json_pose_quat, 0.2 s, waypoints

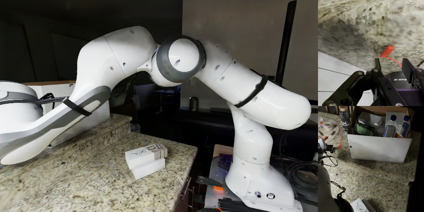R 757 455 164, 71 -20 -67, 27 96 0, 39. Camera 109 525 407, 44 -87 -24, -89 -45 -2
{"arm": {"position": [0.757, 0.455, 0.164], "rotation": [0.402, 0.124, 0.905, -0.057], "gripper": 0.039}}

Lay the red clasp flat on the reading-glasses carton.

{"arm": {"position": [0.766, 0.456, 0.170], "rotation": [0.419, 0.123, 0.898, -0.060]}}
